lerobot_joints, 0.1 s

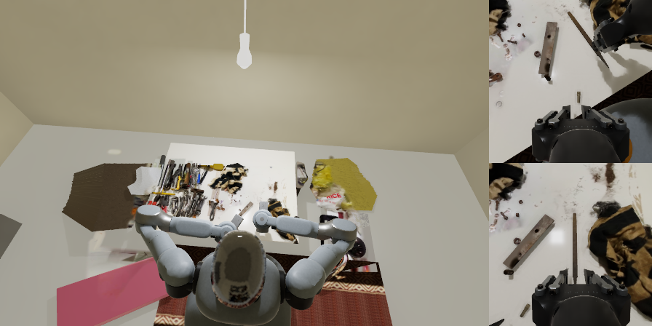R joints -3 50 -63 118 130 -7 80, 396 -84 34, 34 0 -94, 0 -100 0, 29. L joints 4 -48 67 -130 -121 25 -73, 309 30 38, 29 -17 -94, -51 -86 0, 20. Camera -120 -14 1376, 56 3 -83, 8 -100 1
{"right_j1.pos": -3.1, "right_j2.pos": 49.7, "right_j3.pos": -62.8, "right_j4.pos": 118.1, "right_j5.pos": 129.6, "right_j6.pos": -7.0, "right_j7.pos": 79.9, "right_grip.pos": 28, "left_j1.pos": 3.7, "left_j2.pos": -48.5, "left_j3.pos": 67.0, "left_j4.pos": -129.6, "left_j5.pos": -120.8, "left_j6.pos": 25.0, "left_j7.pos": -73.3, "left_grip.pos": 20}

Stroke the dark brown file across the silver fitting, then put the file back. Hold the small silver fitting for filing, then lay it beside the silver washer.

{"right_j1.pos": -3.1, "right_j2.pos": 49.7, "right_j3.pos": -62.8, "right_j4.pos": 118.1, "right_j5.pos": 129.6, "right_j6.pos": -7.0, "right_j7.pos": 79.9, "right_grip.pos": 28, "left_j1.pos": 1.8, "left_j2.pos": -49.6, "left_j3.pos": 69.1, "left_j4.pos": -128.9, "left_j5.pos": -120.6, "left_j6.pos": 24.7, "left_j7.pos": -71.9, "left_grip.pos": 20}
